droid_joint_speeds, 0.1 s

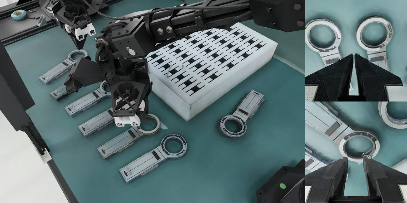R joints 20 20 10 -6 70 -21, -110 -101 52, 14 -15 -98, 73 69 0, 16. L joints -22 -3 35 3 54 -113, -115 174 79, 1 -6 -100, -2 -100 6, 0. Camera -301 -386 510, 39 51 -77, 79 -62 -1

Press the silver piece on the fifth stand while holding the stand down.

[0.33, -0.13, 0.20, -0.11, -0.62, -1.04, 0.76, 0.21, 0.45, -0.59, 0.04, 0.06, 0.06, 1.00]
